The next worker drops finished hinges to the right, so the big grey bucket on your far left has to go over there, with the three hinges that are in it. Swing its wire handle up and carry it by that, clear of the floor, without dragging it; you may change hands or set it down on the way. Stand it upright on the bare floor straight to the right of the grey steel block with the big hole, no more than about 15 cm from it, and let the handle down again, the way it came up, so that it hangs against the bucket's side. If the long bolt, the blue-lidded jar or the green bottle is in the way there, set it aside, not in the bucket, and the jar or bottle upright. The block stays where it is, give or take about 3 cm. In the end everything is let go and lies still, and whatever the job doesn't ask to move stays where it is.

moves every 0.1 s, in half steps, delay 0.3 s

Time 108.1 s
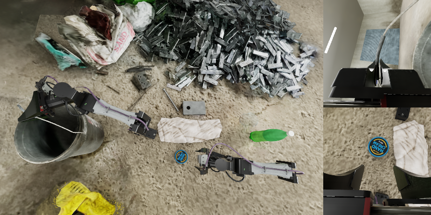C575 R557731229419558510512500599087 L370632274410480461487597480007

L571374466508498552494
L574376469511498553494
L578376466511496553495
L577376464512494553495
L578378466512494553494
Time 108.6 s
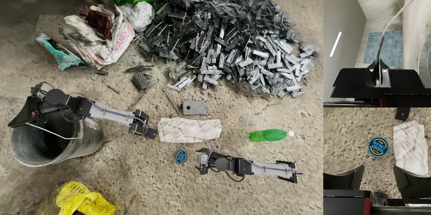C575 R557731229419558510512500599087 L366630270408478466487596475007

L577382470512494553494
L574368453506494560494
L569376456506496559494
L566362445499498565494
L563372466501502562494
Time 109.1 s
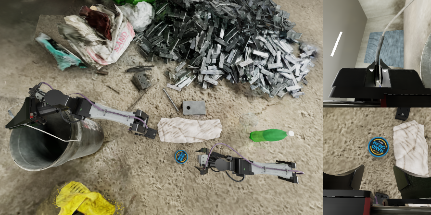C575 R557731229419558510512500599087 L366627268409477465486595474007

L570344476498506569494
L567354496502508566495
L567362502502510566496
L571372507505510565500
L580338505507514579500
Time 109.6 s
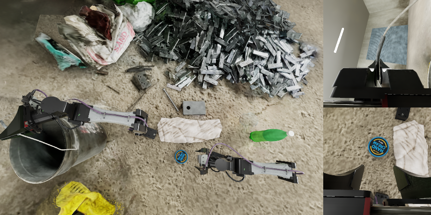C575 R557731229419558510512500599087 L368622258412473461485594469005

L580338505507514579500
L583340506508516581497
L588346511508516581497
L587350515508518581497
L587350515508518581497
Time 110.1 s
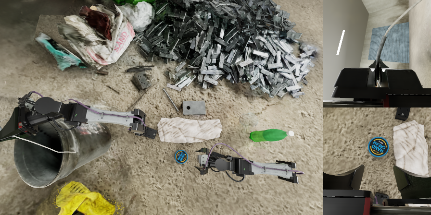C575 R557731229419558510512500599087 L366620257412475459489593466004

L587348515508518581497
L589350513508516581497
L586360510509514578497
L582376504510510574497
L579388499511506570497
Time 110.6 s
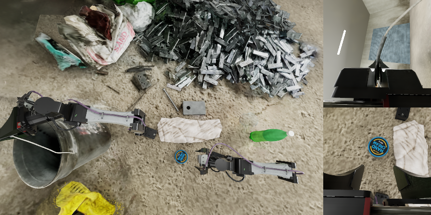C575 R557731229419558510512500599087 L367618257412473462487593465004

L578392495510502566497
L577396493507500564497
L575398494506500560497
L573402494506500559497
L571408495505500557497
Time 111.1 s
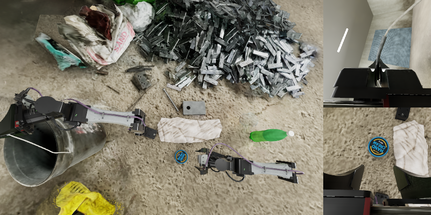C575 R557731229419558510512500599087 L368614258412468465479593468004

L569412493506500552497
L565418495506500550497
L561424496505500546497
L559430494505500542497
L555436495505500540497
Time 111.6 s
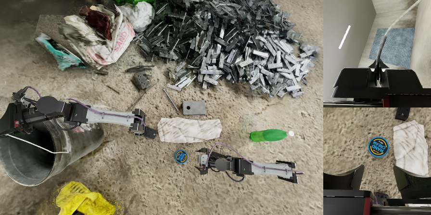C575 R557731229419558510512500599087 L369611258414463465473591469004

L548442495504500536497
L543448497503500534497
L536452496503500534497
L534454497503500532497
L534454497505500532497
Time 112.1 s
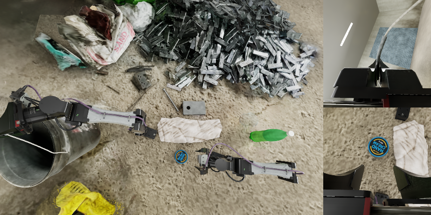C575 R557731229419558510512500599087 L372607258416458465468590469004

L534454497505500532497
L534452497503500532497
L534452497503500532497
L534452497503500532497
L534452497503500532497
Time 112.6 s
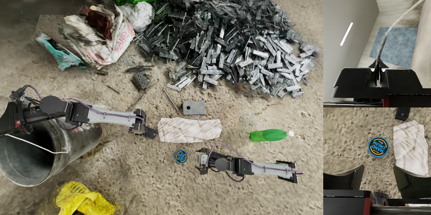C575 R557731229419558510512500599087 L372607258416458465468590469004

L534452497503500532497
L534452497503500532497
L500500500500500500497
hold
hold
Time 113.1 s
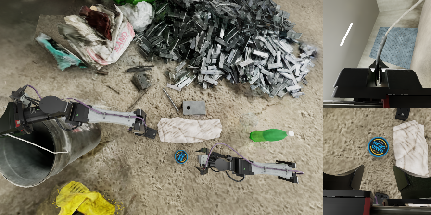C575 R557731229419558510512500599087 L372607258416458465468590469004

L506488500500500506497
L512478499499500513497
L518470499500500516497
L520466499501500518497
L520466499501500518497
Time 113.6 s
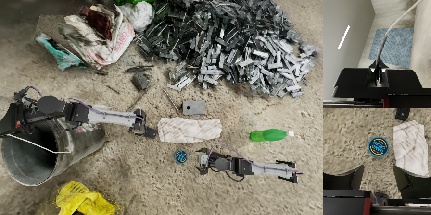C575 R557731229419558510512500599087 L370611258413464465475592470004

L520466499501500520497
L520466499501500520497
L520466499501500518497
L520466499501500518497
L520466499501500520497
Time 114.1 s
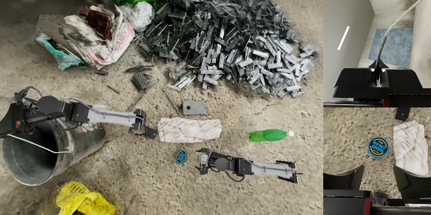C575 R557731229419558510512500599087 L370612258413465465476592469004

L520466499501500520497
L520466499501500518497
L520466499501500518497
L520466499501500518497
L520466499501500520497
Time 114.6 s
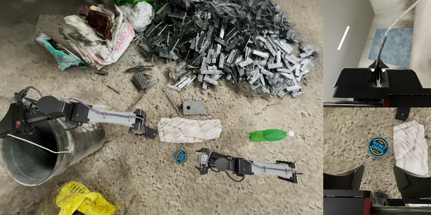C575 R557731229419558510512500599087 L370612258413465465476592469004

L520466499501500518497
L520466499501500518497
L520466499501500518497
L520466499501500518497
L520466499501500520497
L520466499501500520497
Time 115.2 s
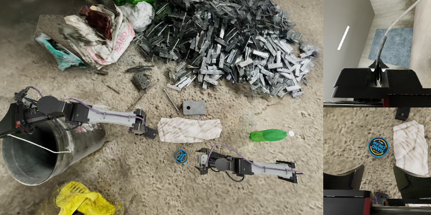C575 R557731229419558510512500599087 L370612258413465465476592469004

L520466499501500518497
L520466499501500518497
L517464518501508520497
L515460539500516523497
L513456569503528524497
L514454589503538526497
L516452581503536526497
L522450581506538528497
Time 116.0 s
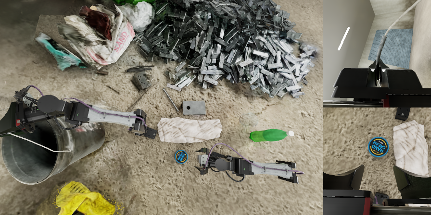C575 R557731229419558510512500599087 L370612261412465467475592470004

L527450582507538527497
L528450579507538525497
L533450582509540525497
L537448583511542524497
L540448576511538524497
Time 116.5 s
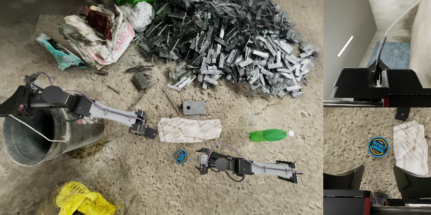C575 R557731229419558510512500599087 L368610279408464488467591476004

L545446575511538524497
L549442574513538525497
L554440566515536525497
L557440565515538523497
L562438566517538522497
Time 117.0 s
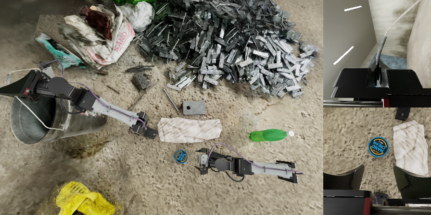C575 R557731229419558510512500599087 L370610297407464511463592486004

L562436558517536522497
L568434558517536522497
L572432557518536522497
L573428548518534522497
L579424545520534521497
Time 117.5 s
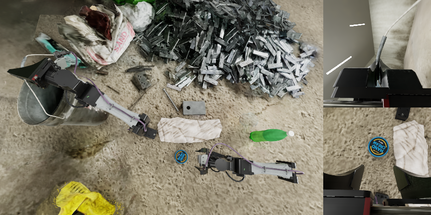C575 R557731229419558510512500599087 L375611315412466534462592495004

L582420542523536523497
L580418534523532523497
L584414533523532523497
L586414532525532522497
L584414527525530522497
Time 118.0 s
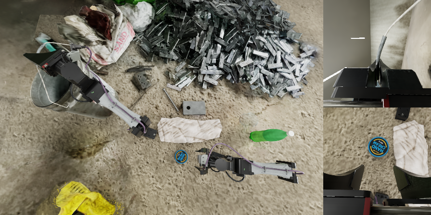C575 R557731229419558510512500599087 L384612332423469556465593504004

L586416524526532520497
L587416524526532518497
L583416516526530518497
L587416515528530517497
L589416513527532515497
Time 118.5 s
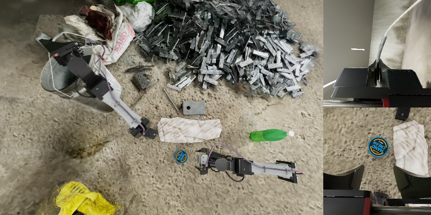C575 R557731229419558510512500599087 L396612347439470573467594512004

L583416508527528515497
R499494504499500502460 L585416508528530513497
R501490510497502503460 L587418507528530513497
R499486511497502503473 L582420502528526513497
R499464525492502508500 L584422502528528511497
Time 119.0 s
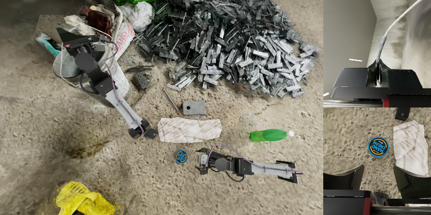C575 R557731229419558510512500599079 L410611358460470587472594519004

R497440536487502514500 L585422499528528511497
R497432540488500516500 L577422493529526509497
R498432532486494516500 L575424492529524509497
R501438527483490515500 L572424490529524507497
R504434530481492514500 L574424490529524507497
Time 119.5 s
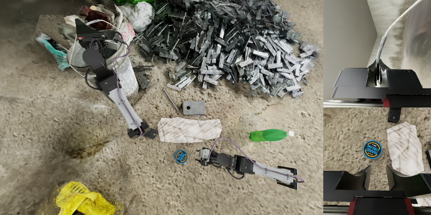C575 R557726237417554515521504598045 L427610367483471594478594525004

R501450510484488511500 L551424482531514506497
R502448506485486513500 L551426482530514504497
R505446511483488515500 L552430486530516504497
R510432528482494517500 L563428487530520504497
R504448513485490514500 L545428483530512504497
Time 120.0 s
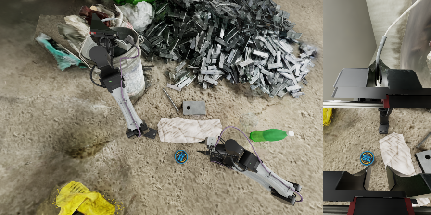C575 R557713247413547516525514596045 L442609372504471596485594529004

R504448507485488514500 L545428483532514502497
R509444510483490515500 L550428484532514502497
R514428527480494518500 L558426486532518502497
R510446514485492514500 L541426484534512501497
R508448508483490515500 L541426484533512499497
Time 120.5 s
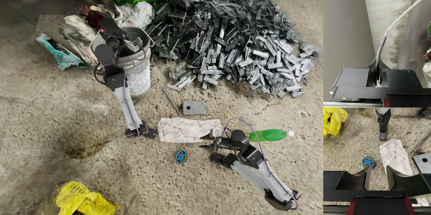C575 R558703255410540515526523594045 L455610375522472594491595530004

R513446509480492516500 L544428486532514497497
R518426522481496520500 L555432489531518498497
R513444511484494517500 L535434490531510498497
R512448505480492518500 L537436492530512496497
R513444509476494519500 L540440495528512494497
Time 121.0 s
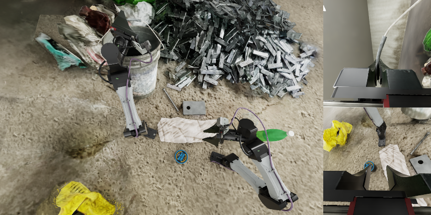C575 R561691265407533516528533590045 L469609375539472588496595532004

R519428524473498522500 L549442499528516494497
R513444511476496517500 L530444502527508493497
R512444507474496518500 L530448504525510491497
R515440510472496520500 L534454509525510491497
R521428523471500523500 L546458510523514494497
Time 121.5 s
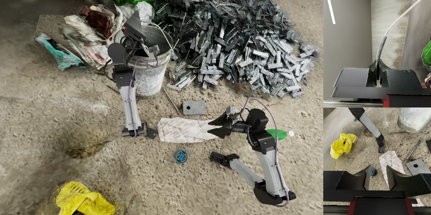C575 R564679274405525518527540587045 L484607372556471577502594534004

R516448512474498520500 L528460517523506492497
R515446510472498520500 L529466521518508489497
R517438516473498522500 L532470524518508489497
R524420533475500523500 L544472525518512489497
R516440520481498520500 L527472530515504487497
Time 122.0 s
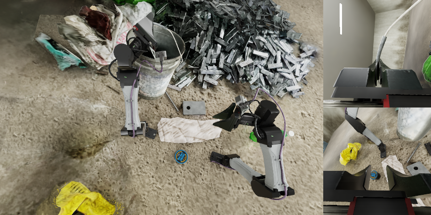C575 R568669280404518520526551582045 L497606368570469564508593535004

R516438520479498520500 L529476529513504488497
R518434522477498523500 L533476528513506486497
R525420537478502525500 L544476525515510487497
R520438526483500519500 L527476532513502486497
R518434526481500520500 L529478531510502485497
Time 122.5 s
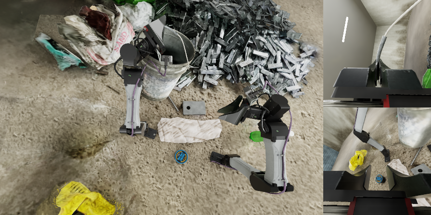C575 R571658287403510523524562575045 L510606363581470550514593534004

R521426530481500520500 L535478528510504485497
R526416541477502523500 L548478522512508484497
R521438530482502517500 L530478533510502485497
R520436526480502518500 L531480531508502483497
R521430530479504520500 L537480527508504483497
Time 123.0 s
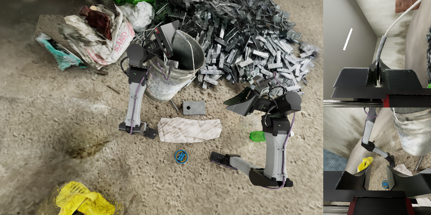C575 R575646295404500527518572567045 L522606357590470532520593532004

R526418541475508523500 L551480519510508483497
R525420547471510524500 L557480511508510483497
R524420549470512527500 L559482511503512482497
R523424552469516529500 L556482514501510481497
R521430552467518530500 L555482512501510481497
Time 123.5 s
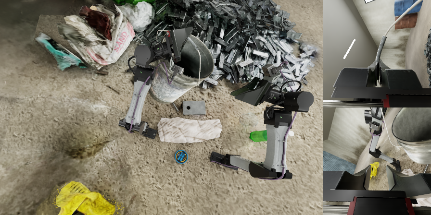C575 R578633302405492529511580559045 L534606349595471512525592529004

R519434555465520532500 L557482509501508481497
R518438557465520532500 L555482512501508481497
R515446556463520533500 L556482507499508480497
R512454557460520534500 L558482507499508480497
R508460558458520535500 L558484507497508480497
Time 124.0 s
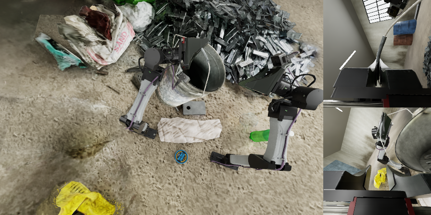C575 R580619308408483536503587549045 L546607336595473488530593523004

R498466552460518530500 L555484512494506479497
R490474546466514526500 L549482520492500479497
R487482543468512521500 L543480528490496478497
R491490542472512518500 L539480537490492478497
R495496543475512513500 L535478551489486476497
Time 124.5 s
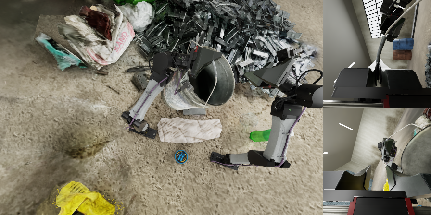C575 R580608312415475546493592538045 L556607322590475464533593518004

R498504538478510510500 L534480557487484477497
R499508534482508509500 L535480561487482477497
R498512530483506507500 L536480563485482477497
R497512526487506506500 L536480563483480478497
R496510524487506506500 L537480565483480478497
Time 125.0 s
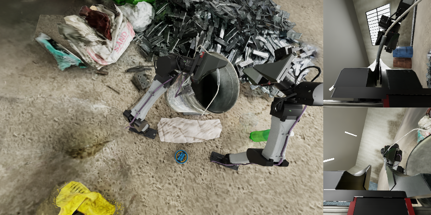C575 R577604314418473550488594531045 L559607314585476454534593516004

R496510524487506504500 L537480565482480478497
R496510524488506503500 L537480567482480478497
R498510521488506503500 L537480573481476476497
R500510523490506503500 L534480578481474476497
R502510522492506502500 L535480582481474476497
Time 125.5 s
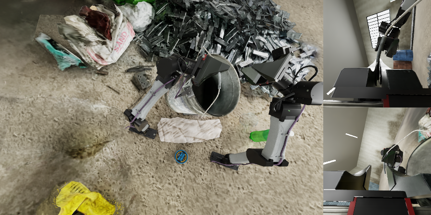C575 R576604315418473551487595529045 L560607311583477449535593515004

R504510522492506502500 L534482584481472476497
R503510520494504502500 L534480584481472476497
R503508518494504502500 L534482584481472476497
R502508516 L531480583482472478497
R501506512 L520474571483472476497
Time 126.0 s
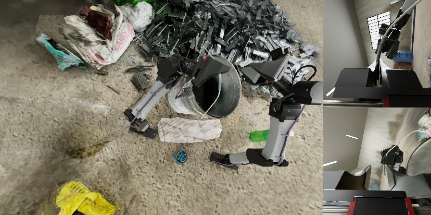C575 R575604315419473552486595527045 L560607309582477447535593515004

R499502504 L507462556485474475497
L494454539485476475497
R498496494 L490454530486478479497
R498496494 L489460526485482481497
R498496494 L489466522486486485497
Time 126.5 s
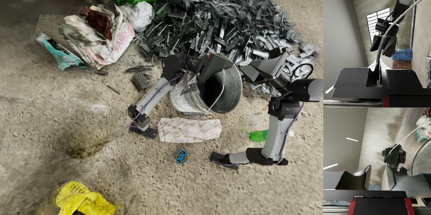C575 R576606318420474555486596524045 L566611316584476451535592514004

R499496496 L490472515489490489497
R499498496 L490478509492492492497
L491482505492496494497
L492486502495498497497
L493490498
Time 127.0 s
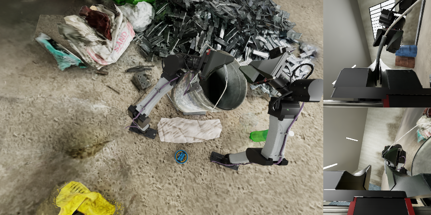C575 R576606318420474554486596525045 L565607320585469458540590514004

L493492496
L495496497
hold
hold
hold
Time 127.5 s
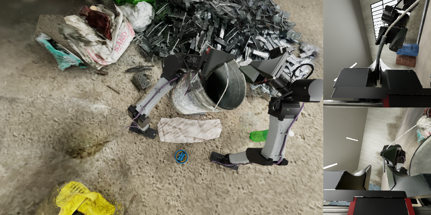C575 R576606318420474554486596525045 L565605320585466460542590513004

hold
hold
hold
hold
hold
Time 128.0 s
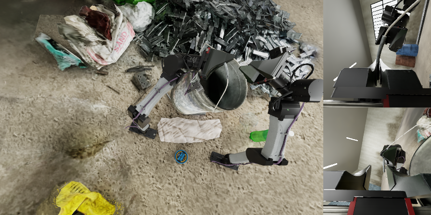C575 R576606318420474554486596525045 L565606320585466460542590512004

hold
hold
R501498498
R501498496
hold
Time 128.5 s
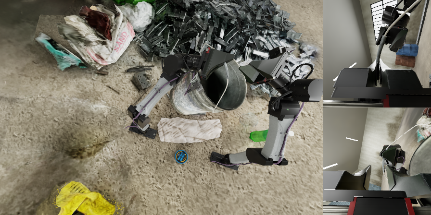C575 R576606318420474554486596524045 L565606320585466460542590512004

R501498498
R501496496
R501496496 L502504501
R501496496 L502504501
R501496496 L502504501
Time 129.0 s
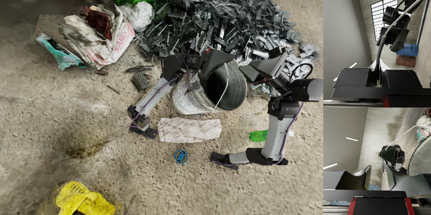C575 R576606318420474554486596525045 L564605320585466459542590512004

R478506487504506501500 L502504501
R453516480509512502500 L502504501
R437516476514518505495 L502504501
R445500480520524505495 L502504501
R472490495520526505500 L502504501
R482488509516524504500 L502504501
R484492517509520504500 L502504501
R479496514507514502500 L503504503
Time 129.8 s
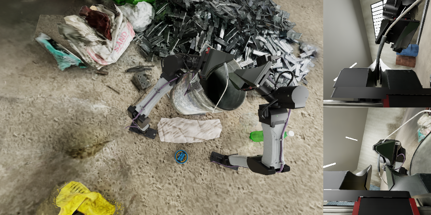C575 R564610313421472555486595528040 L564605320585466459542590512004

R483498513504512501500 L503504503
R487500514502510501500 L501502502
R488500516501508502500 L502502501
R485500514498506501500
R483500515498506501500
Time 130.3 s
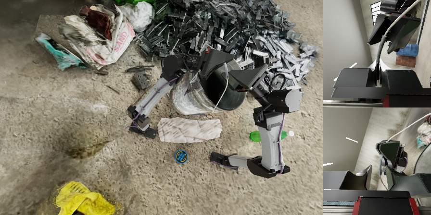C575 R560609313425468558487593534040 L564605320585466459542590512004

R484500517498506501500 L501502504
R487506522496506501500 L501502502
R493512527494506500500
R495514528494506500500
R495514526493504498500
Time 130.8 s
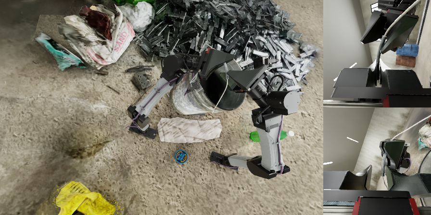C575 R557607311426466558487592537040 L564605320585466460542590512004

R495514526493504498500
R494514524493504498500
R496514522494502500460
R497510513496502499460
R499504504498500501480
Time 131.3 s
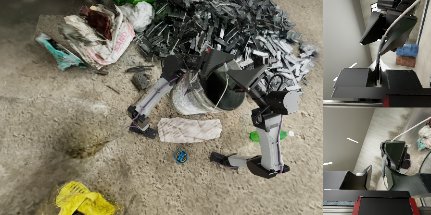C575 R557607312427466560487592537040 L564605320585466460542590512004

R501494498502500501495
R501494498502500501495
R501494498502500501495
R501494498
R501494498
R501494498
R501494498
R501494498
R501494498
R501496498
R501496498
R502496499
R501496498
R499496498
R500496500
R500496500
R501496498 L502502499500500500540
R500496500 L502502501500500500540
R501494498 L505510503495502504540
R506482490507502502495 L518524505491506511540
